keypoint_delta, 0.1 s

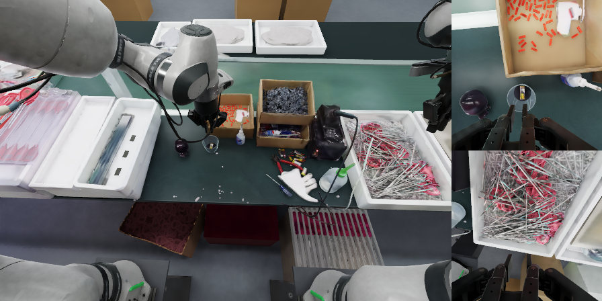R 596 466 357, 9 90 -42, 98 0 21, 25. L -73 578 448, -1 100 1, 99 1 -12, 16. Camera 702, -2 85 52, 100 2 0

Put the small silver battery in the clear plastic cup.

R500500500495500499504500501 L498499498506500496497501497
